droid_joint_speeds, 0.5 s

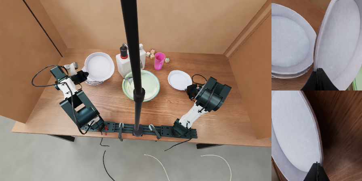R joints -35 102 42 -5 -39 38, 332 -361 31, 62 31 -72, -65 -31 -69, 2. L joints 44 73 48 -29 53 7, 303 367 195, 81 -31 -49, 3 -82 57, 4. Camera -187 6 878, 49 3 -87, 7 -100 1

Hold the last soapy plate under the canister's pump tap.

[0.00, 0.00, 0.00, 0.00, 0.00, 0.00, 1.00, -0.06, 0.60, 0.46, -0.29, -0.35, -0.85, 1.00]
